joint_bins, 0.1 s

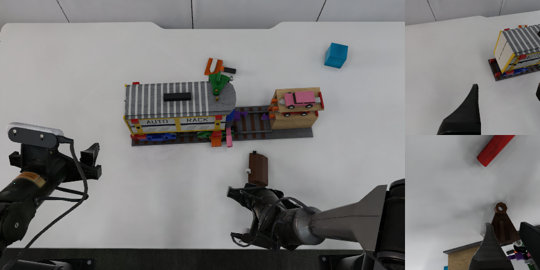R joints 66 102 -25 -85 28 -17, 186 -127 52, 48 2 -87, 24 96 15, 39. L joints -9 46 -21 -7 18 8, 244 260 235, 75 -15 -64, -19 -98 1, 77. Camera 11 5 845, 38 0 -92, -2 -100 -1

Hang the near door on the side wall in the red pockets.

127 130 128 125 128 131 99 128 128 128 128 128 128 200
